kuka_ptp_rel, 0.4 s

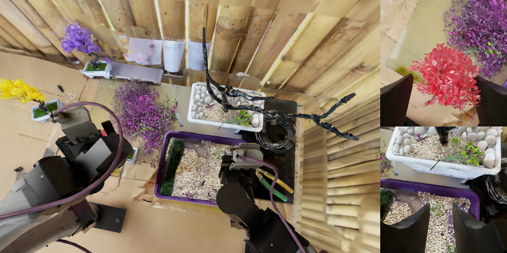R joints 59 66 45 -11 43 23, 257 -91 191, 90 17 -39, 19 -98 0, 29. L joints -38 62 60 -69 -47 -61, 218 271 199, 62 44 -65, 54 -84 -5, 75. Camera 150 1 763, 28 6 -96, 18 -98 -1

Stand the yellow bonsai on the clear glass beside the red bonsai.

R: GRIP(29.8)
L: PTP_REL {A1 6.23, A2 2.76, A3 11.15, A4 -9.09, A5 0.89, A6 -1.90}
L: GRIP(74.9)
